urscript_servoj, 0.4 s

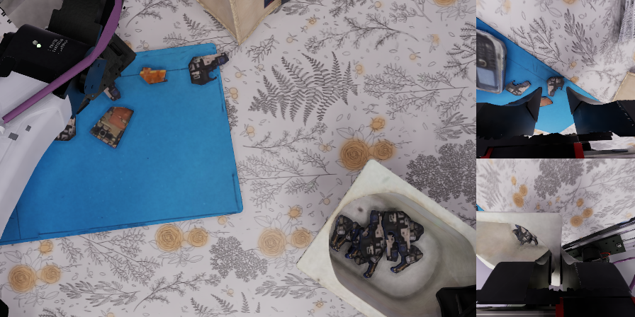R joints 6 41 45 -70 2 44, 135 -271 132, 42 1 -91, -56 -79 -26, 12. L joints -19 124 98 -55 -18 -61, 419 185 34, 24 24 -94, 69 -72 -1, 53. Camera 307 1 849, -1 -1 -100, 0 -100 1
servoj([0.1087, 0.7176, 0.7873, -1.2180, 0.0339, 0.7637]) # right
rq_move(220) # right
servoj([-0.3310, 2.1724, 1.7114, -0.9629, -0.3143, -1.0724]) # left
rq_move(92) # left

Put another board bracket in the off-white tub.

rq_move(255) # right
servoj([-0.3339, 2.1390, 1.7081, -0.8971, -0.3328, -1.1089]) # left
rq_move(88) # left
